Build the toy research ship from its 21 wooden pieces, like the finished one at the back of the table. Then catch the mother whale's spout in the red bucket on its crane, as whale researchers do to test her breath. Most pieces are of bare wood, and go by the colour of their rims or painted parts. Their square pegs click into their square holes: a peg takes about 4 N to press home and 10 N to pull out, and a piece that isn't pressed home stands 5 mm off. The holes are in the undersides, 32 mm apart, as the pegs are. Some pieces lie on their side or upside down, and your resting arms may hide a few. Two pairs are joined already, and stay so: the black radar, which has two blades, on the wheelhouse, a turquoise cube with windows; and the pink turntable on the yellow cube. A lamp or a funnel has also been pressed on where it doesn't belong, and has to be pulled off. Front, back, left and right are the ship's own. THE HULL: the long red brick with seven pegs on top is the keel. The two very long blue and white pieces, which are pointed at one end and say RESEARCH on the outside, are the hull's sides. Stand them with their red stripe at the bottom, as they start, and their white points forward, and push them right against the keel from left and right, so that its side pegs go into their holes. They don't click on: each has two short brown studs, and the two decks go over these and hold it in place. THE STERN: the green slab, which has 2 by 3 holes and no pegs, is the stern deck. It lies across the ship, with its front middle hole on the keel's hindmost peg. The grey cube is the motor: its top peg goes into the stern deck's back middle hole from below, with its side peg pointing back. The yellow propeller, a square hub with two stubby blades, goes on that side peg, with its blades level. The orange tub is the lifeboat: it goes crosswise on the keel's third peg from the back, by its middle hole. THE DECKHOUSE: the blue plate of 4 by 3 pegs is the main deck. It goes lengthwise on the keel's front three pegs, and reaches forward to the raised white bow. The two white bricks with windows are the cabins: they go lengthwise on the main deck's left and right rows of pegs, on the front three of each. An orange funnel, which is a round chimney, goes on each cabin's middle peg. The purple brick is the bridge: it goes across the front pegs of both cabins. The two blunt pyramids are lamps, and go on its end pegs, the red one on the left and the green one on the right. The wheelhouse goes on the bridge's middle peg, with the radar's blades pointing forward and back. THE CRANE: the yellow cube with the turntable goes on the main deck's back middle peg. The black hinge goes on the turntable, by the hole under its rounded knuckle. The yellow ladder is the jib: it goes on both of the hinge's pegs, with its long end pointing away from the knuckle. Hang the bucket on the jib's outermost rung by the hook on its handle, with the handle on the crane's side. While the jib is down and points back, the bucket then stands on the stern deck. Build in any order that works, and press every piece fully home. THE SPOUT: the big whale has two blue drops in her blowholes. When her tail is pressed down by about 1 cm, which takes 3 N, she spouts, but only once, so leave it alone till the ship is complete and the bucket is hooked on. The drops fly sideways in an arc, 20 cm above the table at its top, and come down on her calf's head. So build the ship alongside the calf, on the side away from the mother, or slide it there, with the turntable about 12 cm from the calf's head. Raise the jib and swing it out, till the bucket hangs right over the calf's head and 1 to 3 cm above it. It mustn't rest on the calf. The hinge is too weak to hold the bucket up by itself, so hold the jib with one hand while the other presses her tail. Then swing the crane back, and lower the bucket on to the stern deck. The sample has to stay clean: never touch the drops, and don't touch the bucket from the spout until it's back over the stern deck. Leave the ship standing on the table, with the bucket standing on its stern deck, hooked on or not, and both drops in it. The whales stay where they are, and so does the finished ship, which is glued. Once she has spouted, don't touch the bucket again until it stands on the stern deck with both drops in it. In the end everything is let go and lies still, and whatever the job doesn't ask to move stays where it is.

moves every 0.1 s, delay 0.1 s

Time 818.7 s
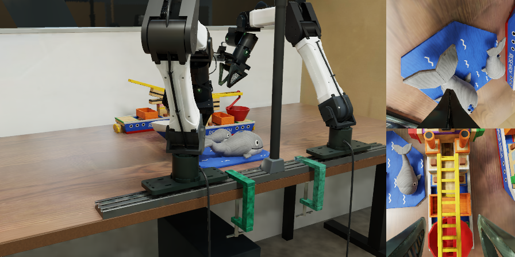C514 R530548606452585480457498590056 L509562523509591541502459591000

R496522494497501498500
R499518495497501498500
R499517495497502497500
R499516496497502498500
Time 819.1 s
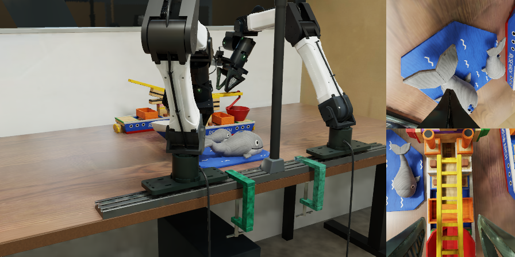C514 R529551605453585479456498590056 L509562523509591541502459591000

R498517495497502498500
R499518495497502498500
R499517495497502498500
R499517495497501498500
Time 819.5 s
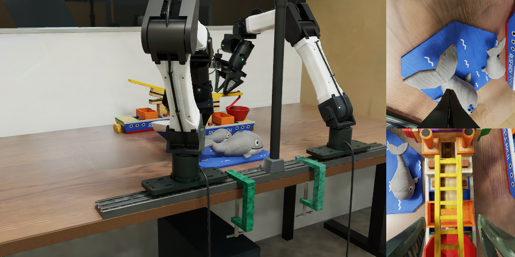C514 R527553604452585479457498590056 L509562523509591541502459591000

R500514496498501498500
R501512496498501498500
R502512496497502497500
R502511497497502498500
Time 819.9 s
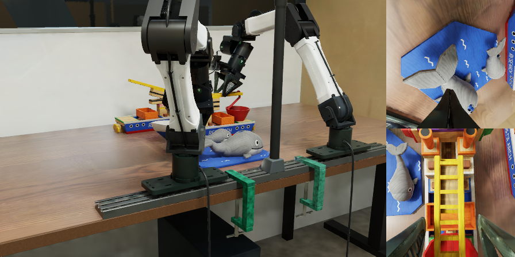C514 R527555604452585479456498590056 L509562523509591541502459591000

R502510497498502498500
R502510497498501498500
R502508498498501498500
R501505499
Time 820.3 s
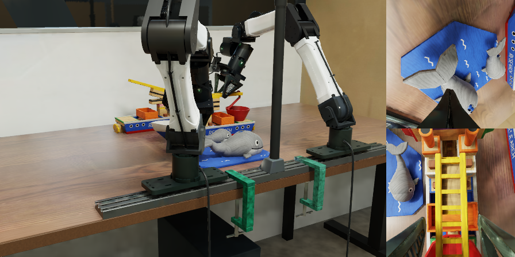C514 R527556603453585478457500590056 L509562523509591541502459591000

R501505500
R501504500
R501503501
R500502500
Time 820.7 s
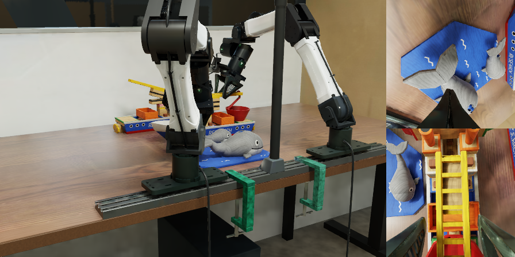C514 R527557603454586478458501591056 L509562523509591541502459591000

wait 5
R500501500500500500495
R500501500500500500495
R500502500500500500495
R500501500500500500495
R500501500500500499495
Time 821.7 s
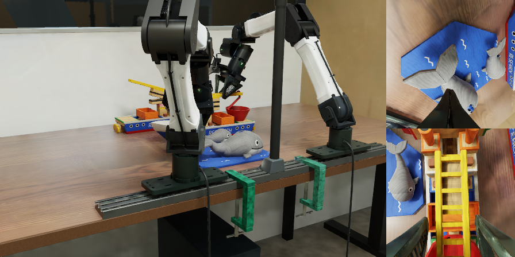C514 R527557603453586478458500591050 L509562523509591541502459591000

R500501500500500500495
R500500500500500500495
R501500500499500500495
R500500500499500500495
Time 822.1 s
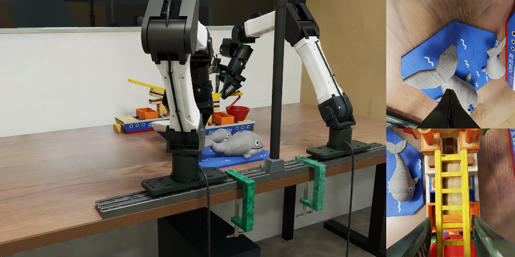C514 R527557603454586478458500591041 L509562523509591541502459591000

R500500500499500500495
R500500500500500500495
R500500500500500500495
R500500500500500500495
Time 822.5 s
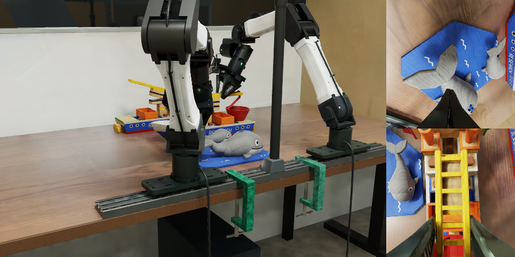C514 R527557603454586478458500591035 L509562523509591541502459591000

R500500500500500500495
R500500500500500500495
R500500500500500500495
R500500500500500500495
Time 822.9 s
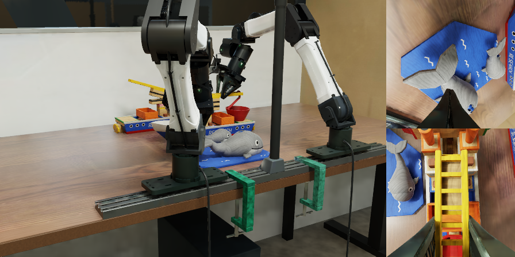C514 R527557603454586478458500591032 L509562523509591541502459591000

R500499501501500498508
R499497501502500496500
R497494502504500492500
R496492502506500489500
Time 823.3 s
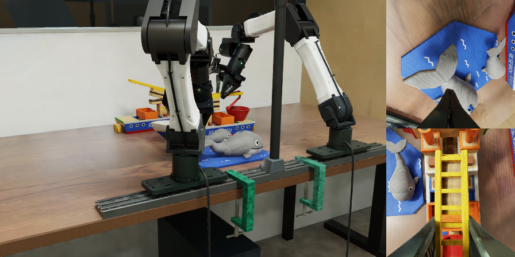C514 R527557603456587479458500591032 L509562523509591541502459591000

R496492502507502487500
R495491502508503487500
R495492501507506487500
R496492500506508488500
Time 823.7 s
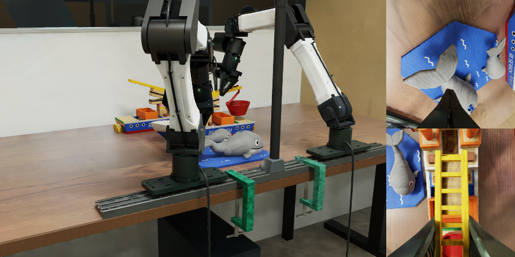C514 R526554603469594485458501591032 L509562523509591541502459591000

R497494499504512492500
R498496498503515495500
R500498496502517497500
R501498493502518498500
